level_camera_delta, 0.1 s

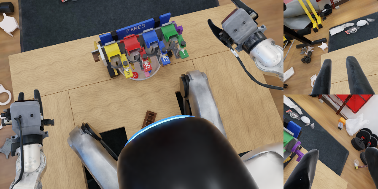R 199 474 315, -43 29 85, 66 -54 52, 60. L -276 517 114, -28 26 92, 90 39 16, 21. Camera 942, 0 97 22, 100 0 0

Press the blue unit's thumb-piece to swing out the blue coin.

done
